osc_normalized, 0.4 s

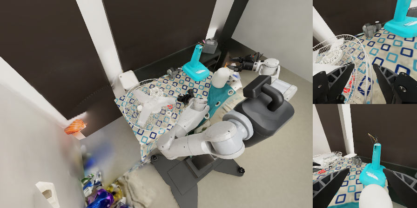R 350 -403 254, 89 38 -26, 39 -92 -2, 82. L 412 -3 103, 77 -24 -59, -44 -87 -21, 47. Camera 15 542 996, 43 -33 -84, -61 -79 0

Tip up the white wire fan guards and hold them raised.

[0.000, 0.000, 0.000, 0.000, 0.000, 0.000, -1.00, 0.004, 0.003, -0.026, 0.000, 0.000, 0.000, -0.13]
